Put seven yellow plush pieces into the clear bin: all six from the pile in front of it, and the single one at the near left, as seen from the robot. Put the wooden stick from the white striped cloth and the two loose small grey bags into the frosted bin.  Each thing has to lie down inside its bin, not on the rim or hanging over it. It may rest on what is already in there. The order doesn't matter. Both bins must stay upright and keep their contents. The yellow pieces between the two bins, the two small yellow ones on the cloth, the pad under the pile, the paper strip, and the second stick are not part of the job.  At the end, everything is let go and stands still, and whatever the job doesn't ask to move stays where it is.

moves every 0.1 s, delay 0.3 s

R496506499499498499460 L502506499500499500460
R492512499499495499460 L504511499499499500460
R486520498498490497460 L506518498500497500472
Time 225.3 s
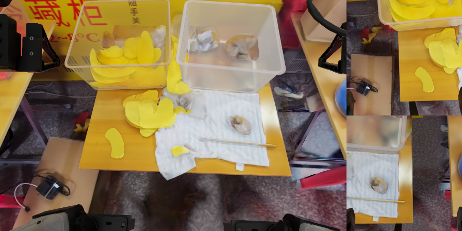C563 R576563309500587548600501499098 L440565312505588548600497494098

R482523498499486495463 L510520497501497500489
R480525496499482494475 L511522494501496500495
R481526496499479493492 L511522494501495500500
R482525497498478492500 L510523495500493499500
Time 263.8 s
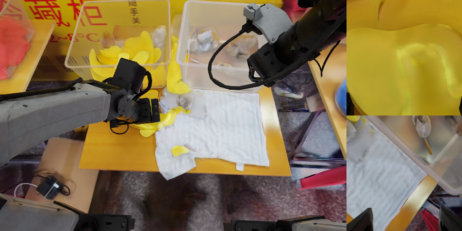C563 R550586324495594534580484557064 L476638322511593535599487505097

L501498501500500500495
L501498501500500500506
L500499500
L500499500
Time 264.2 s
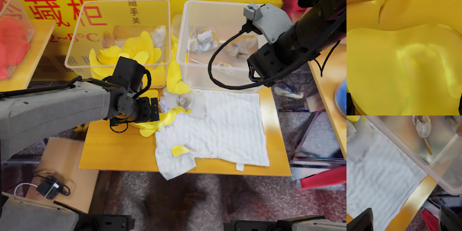C563 R550586324495594534580484557064 L476638322511593535599487504096

hold
L501497501501500499500
L501494502
L501490503503500498500
L502486504505500498500
L502476501505500498500
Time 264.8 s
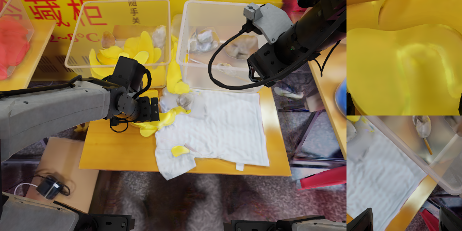C563 R550586324495594534580484557064 L476638322511593535599487504096

L502466497505500498500
L502449496505500498500
L503437498506500498500
L503430503507499498500
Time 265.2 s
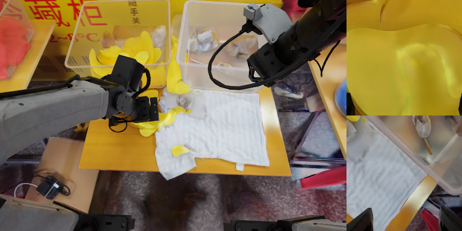C563 R550586324495594534580484557064 L475636321511593534599487504096

L502429507507499497500
L500432514506500498500
L498435519505500498500
L495444527505500498500
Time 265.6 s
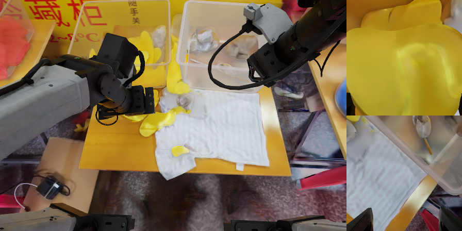C563 R550586324495594534580484557064 L474618319511594533599487504096

L494458531503501499500
L493475533
L494482535
L494488537
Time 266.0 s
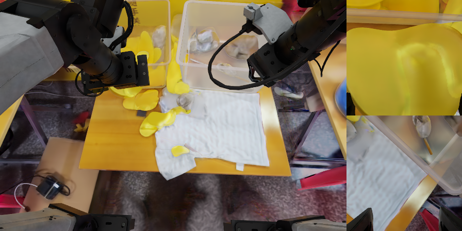C563 R550586324495594534580484557064 L473597326512592537599485505096

L493492538500502500500
L493499538
L493504539
L494510537499502500500
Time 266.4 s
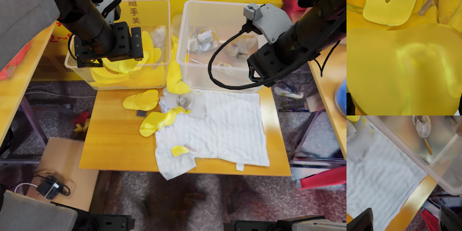C563 R550586324495594534580484557064 L470591338512592537599486505095

L494514536
L495520534
L495523532
L496526530
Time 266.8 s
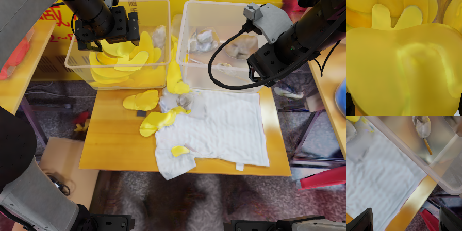C563 R550586324495594534580484557064 L467593351511593536599486505095

L497528530501502499500
L497531525
L498534523
L499535517
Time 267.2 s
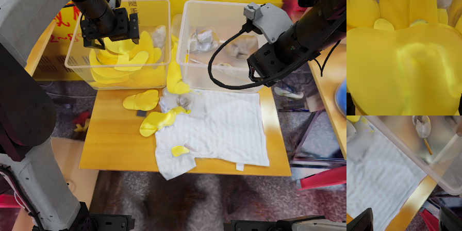C563 R550586324495594534580484557064 L465601361511593534599486505095

L499535510
L499535503497501500500
L499533500496500500500
L500529499
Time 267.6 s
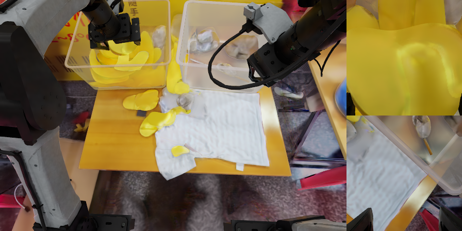C563 R550586324495594534580484557064 L464610370512592537599486503095

L500526498
L500523497
L500521496
L500521496
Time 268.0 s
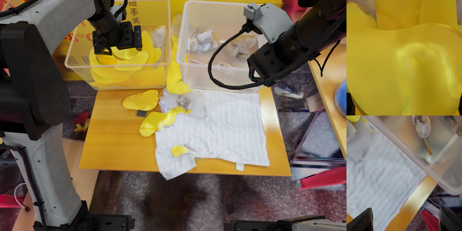C563 R550586324495594534580484557064 L464617371512593536599486503095

L500521496
L500519496
L500518496
L500517496
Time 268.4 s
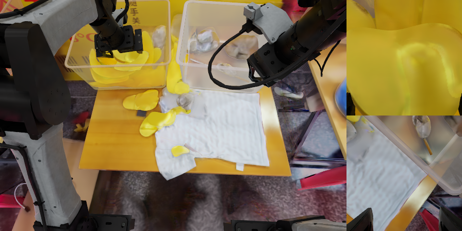C563 R550586324495594534580484557064 L464620371512593536599486503095

L499515496498500500514
L499514495
L499513496
L500512496
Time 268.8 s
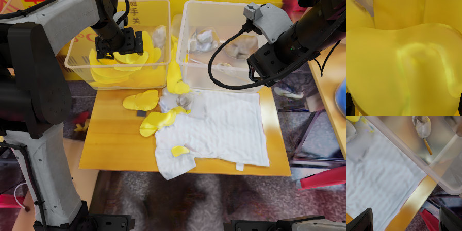C563 R550586324495594534580484557064 L464622371512593536599486503095

L500511496
L500510496
L500506498
L500503499
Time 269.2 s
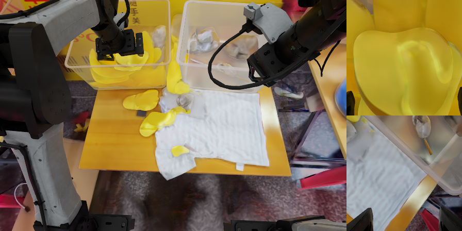C563 R550586324495594534580484557064 L464624371512593535599486503097

hold
hold
hold
L501489497
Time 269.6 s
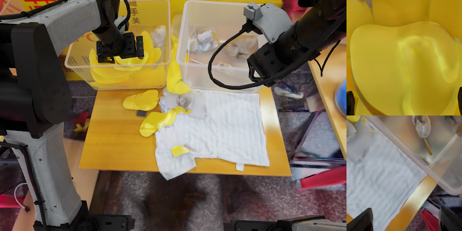C563 R550586324495594534580484557064 L464626370512593534599486503097

L501478493
L504460485
L507440482503501500500
L512424482508501500500
L512429494512501500500
L516431491512501500500
L518441484508501501500
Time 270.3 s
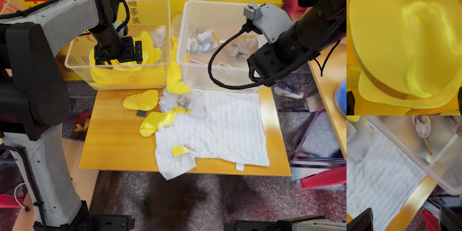C563 R550586324495594534580484557064 L463623362511596525599487505097

L520444477507501501500
L523445476509500502500
L523448473509500502500
L523460467507499503500
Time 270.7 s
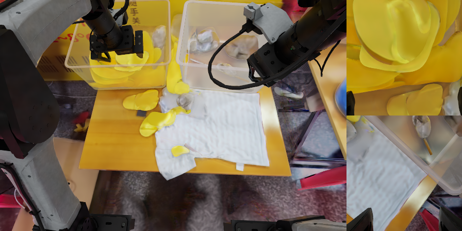C563 R550586324495594534580484557064 L467610357513595528599487501097

L523472464505499503500
L522484462504499503500
L522489463505498503500
L520495467506498503500
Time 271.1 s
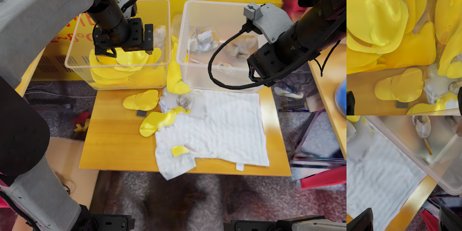C563 R550586324495594534580484557064 L476600350513594532599487496097

L519499469507498503500
L516505472506498503500
L514509473506497503500
L511513477506497502500
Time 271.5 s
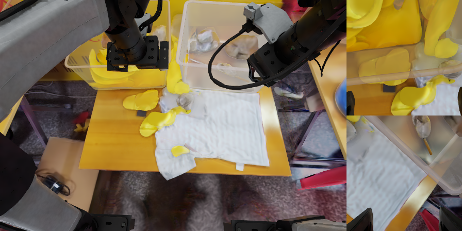C563 R550586324495594534580484557064 L484602339512594532599490493097

L509516478506497502500
L507517481506498502500
L506519483506498502500
L504518486506498502500
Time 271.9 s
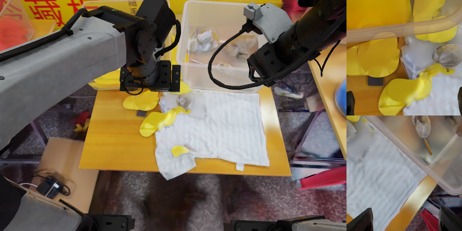C563 R550586324495594534580484557064 L491612329510594533599493491097

L502515489505498502500
L501509492506498501500
L501506495506497501500
L500503496505497501500
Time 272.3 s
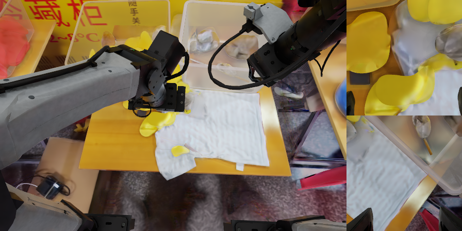C563 R550586324495594534580484557064 L493623323509594534599495489097

L501501498505498501500
L501499499504498501500
L501499499504498501500
L501500499504498501500
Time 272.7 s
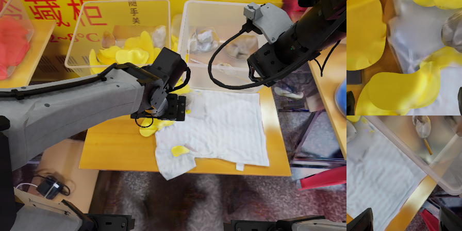C563 R550586324495594534580484557064 L493629321508593535599495490097

L500502499503498501500
L500500499503498501500
L500500500503498501500
L500500499502498501500
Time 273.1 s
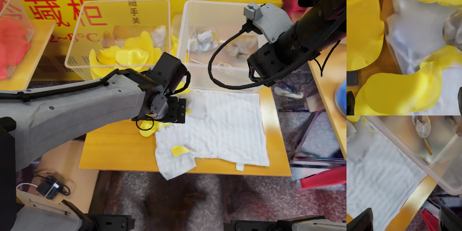C563 R550586324495594534580484557064 L493631320508593536599495490097

L500499499502498502500
L501498500502498502500
L501497500502498501500
L500496501503498501500
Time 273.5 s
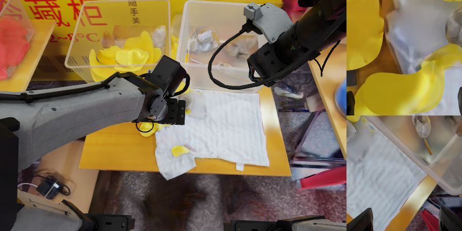C563 R550586324495594534580484557064 L493632320509593537599495490097

L501496501503498501500
L500496501503498501500
L500496501
L500496501
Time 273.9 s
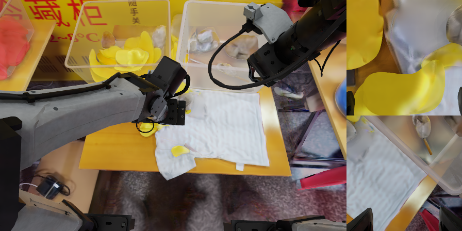C563 R550586324495594534580484557064 L493633320508593536599495490097

L500496501
L500497501
L500497501
L501497500
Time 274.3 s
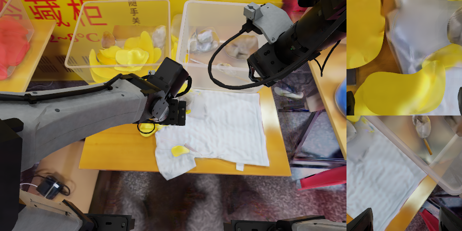C563 R550586324495594534580484557064 L493633320507592538600496491097

L501497500
L501497501
L501497501
L501497500
L500498500
hold
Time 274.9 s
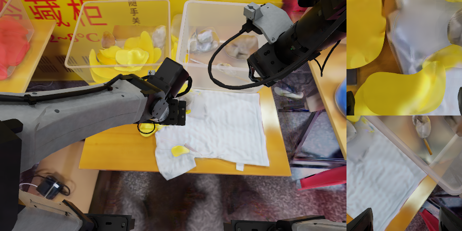C563 R550586324495594534580484557064 L493633320506592538600497492097

hold
hold
hold
L499503501
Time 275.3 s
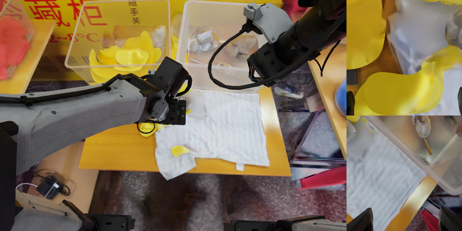C563 R550586324495594534580484557064 L493632320507592539600496492097

L497506501498500501500
L497509500497500501500
L497512499497500502500
L497512499496500502500
L497515498496500502500
L496518497495500503500
L496517497495500503500
L496517497495500503500
L496516497495500503500
L496516497495500503500
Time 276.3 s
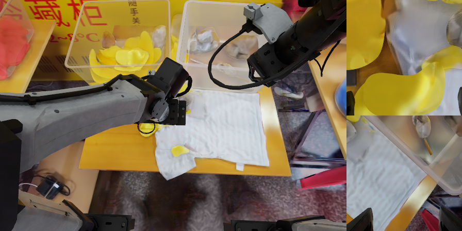C563 R550586324495594534580484557064 L493633320506592539600496492097

L496515497495500503500
L497513498496500502500
L497512498496500502500
L497512498496500502495
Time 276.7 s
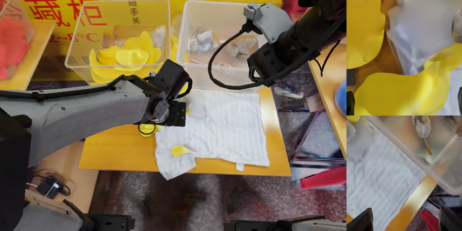C563 R550586324495594534580484557064 L493634320505593537600497492097

L497512498496500502495
L498509498497500501492
L499504500499500500492
L499501500499500500492
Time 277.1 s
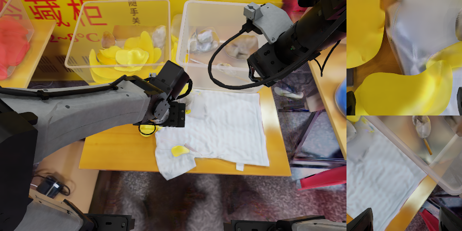C563 R550586324495594534580484557064 L493636319504593536600498492094

L499501500499500500492
L500501500499501500492
L501500500500501500492
L501500500500501500495
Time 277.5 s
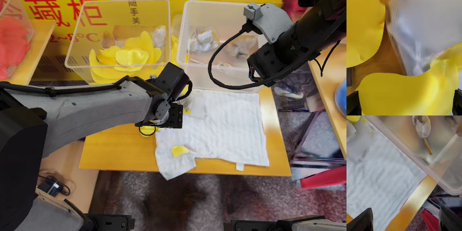C563 R550586324495594534580484557064 L492637319503594534600499492083

L500500500500501500495
L500500500500500500506
hold
hold
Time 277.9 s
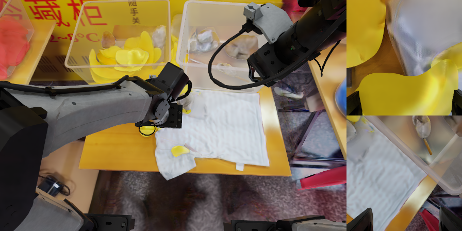C563 R550586324495594534580484557064 L492638319504594534600499492083

hold
L501498501
L501495501501500499500
L502491502503500498500
L503487503504500497500
L502477504503500497500
L502466505503500498500
L502447511504500497500
L504432519507500495500
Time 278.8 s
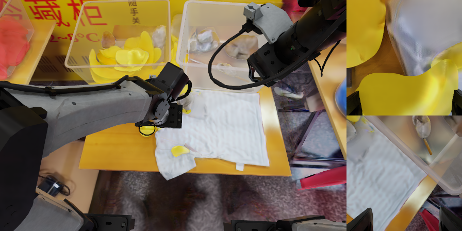C563 R550586324495594534580484557064 L492637319504594534600499492083

L502424524508500495500
L499425524507500495500
L495430526506500496500
L491434528506501496500
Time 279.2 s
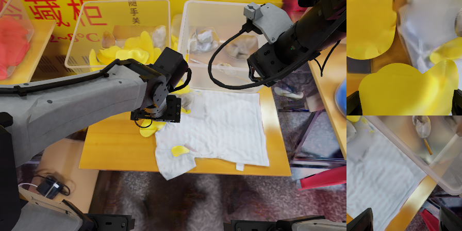C563 R550586324495594534580484557064 L491626320502595531600501492083

L489443530506501497500
L487455529505502498500
L486469529502502499500
L484476529
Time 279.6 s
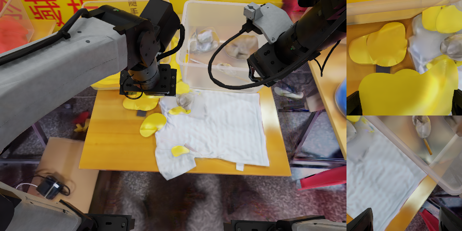C563 R550586324495594534580484557064 L488606327503594533600499493083

L483482532
L482485533502503499500
L481492533501503499500
L482497533
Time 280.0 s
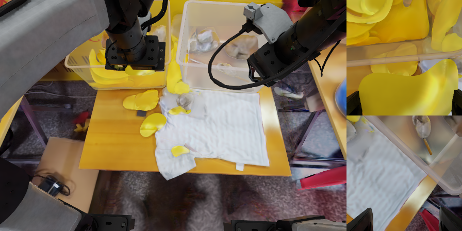C563 R550586324495594534580484557064 L481597337503594534600499494083

L483504532
L484508530
L486512529501502500500
L487513531502502500500
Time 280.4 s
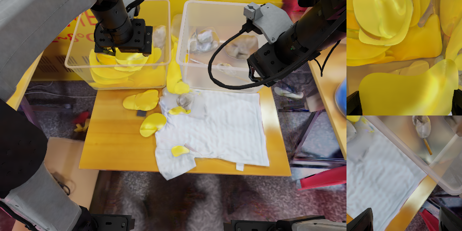C563 R550586324495594534580484557064 L474597348504594533600498493083

L489517531503502500500
L490519530503502499500
L492521527
L493523525
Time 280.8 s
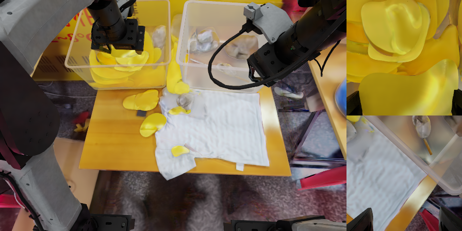C563 R550586324495594534580484557064 L468604357503595531600499493083

L495522522
L497521518
L498518514
L499517510
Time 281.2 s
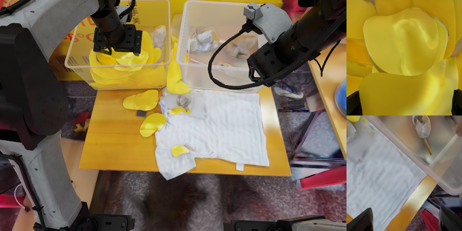C563 R550586324495594534580484557064 L465614365504595532600499492083

L500515508
L500513506
L500512504
L499511503
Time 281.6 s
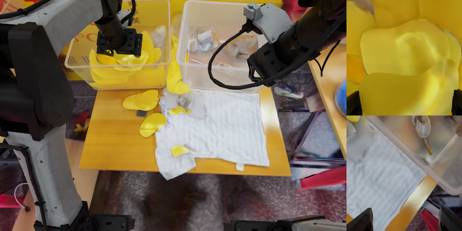C563 R550586324495594534580484557064 L464620369504594533600499491083

L499511502
L499513502
L500511501
L500510500
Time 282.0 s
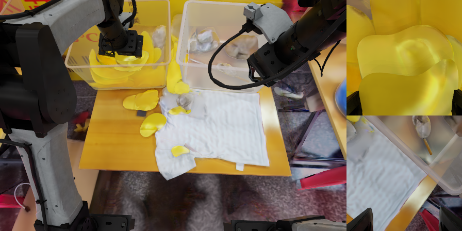C563 R550586324495594534580484557064 L464622371504594534600499491083

L500508500
L500507500499499500515
L500506499499499500515
L500505499499499500509
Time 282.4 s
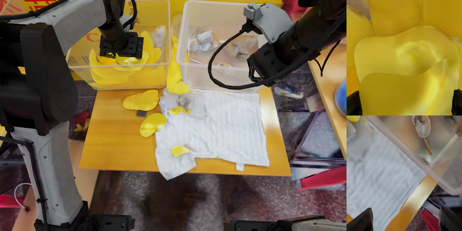C563 R550586324495594534580484557064 L464624372504594534600499491083

L500503500
L500503500
L500503500
hold
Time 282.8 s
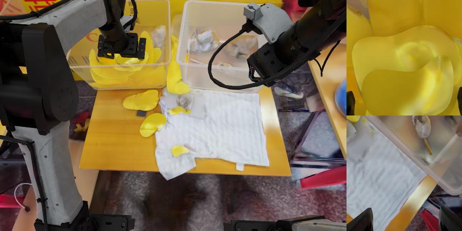C563 R550586324495594534580484557064 L464625372504594533600499491097

hold
hold
hold
L500489498500501500500
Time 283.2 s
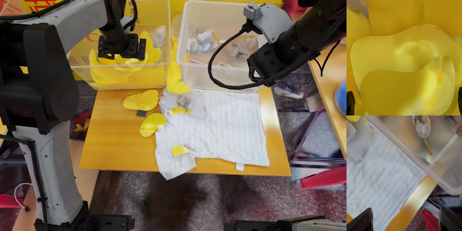C563 R550586324495594534580484557064 L464626372504594533600499491097

L500478495500503500500
L503459489500508500500
L507438488502512499500
L512425486506516499500
L516418484509518498500
L513432490510514498495
L517440487509515498495
